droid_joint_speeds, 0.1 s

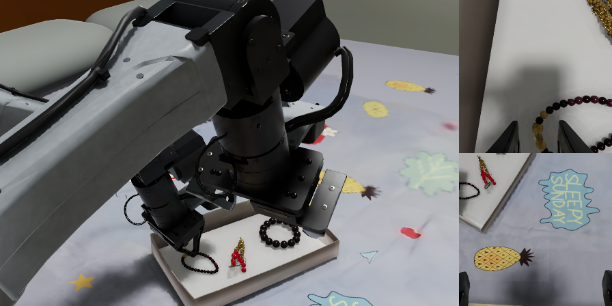R joints -12 77 97 -84 -7 -12, 274 -238 550, 45 3 -89, 3 -100 -2, 97. L joints -28 121 90 -39 -3 -8, 430 -13 294, 33 -11 -94, -33 -94 0, 29. Camera -104 -396 852, 76 42 -49, 49 -87 0

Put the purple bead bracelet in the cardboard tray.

[0.00, 0.00, 0.00, 0.00, 0.00, 0.00, 0.00, -0.01, -0.06, -0.01, -0.01, -0.01, 0.00, 0.69]
